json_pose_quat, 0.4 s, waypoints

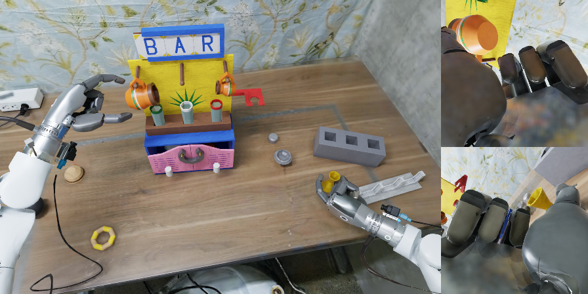R 441 -382 60, 97 -23 0, -23 -97 -12, 52, tips -59 -129 237, -58 -195 238, -22 -139 139, -2 -145 133, 13 -153 127. L 624 156 304, 24 -86 -44, 93 8 35, 74, tips -62 129 219, -64 219 219, -21 150 135, -3 156 125, 14 163 110. Camera 108 26 793, 57 -12 -82, -20 -98 0
{"right": {"position": [0.441, -0.382, 0.060], "rotation": [0.041, 0.696, -0.124, 0.706], "gripper": 0.052, "thumb": [-0.059, -0.129, 0.237], "index": [-0.058, -0.195, 0.238], "middle": [-0.022, -0.139, 0.139], "ring": [-0.002, -0.145, 0.133], "little": [0.013, -0.153, 0.127]}, "left": {"position": [0.624, 0.156, 0.304], "rotation": [0.476, 0.640, 0.559, -0.228], "gripper": 0.074, "thumb": [-0.062, 0.129, 0.219], "index": [-0.064, 0.219, 0.219], "middle": [-0.021, 0.150, 0.135], "ring": [-0.003, 0.156, 0.125], "little": [0.014, 0.163, 0.110]}}

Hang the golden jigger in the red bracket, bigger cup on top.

{"right": {"rotation": [0.040, 0.695, -0.124, 0.707], "gripper": 0.055, "thumb": [-0.059, -0.130, 0.237], "index": [-0.058, -0.194, 0.238]}, "left": {"position": [0.624, 0.157, 0.307], "rotation": [0.479, 0.638, 0.558, -0.228], "gripper": 0.076, "index": [-0.064, 0.218, 0.219], "ring": [-0.003, 0.156, 0.126]}}
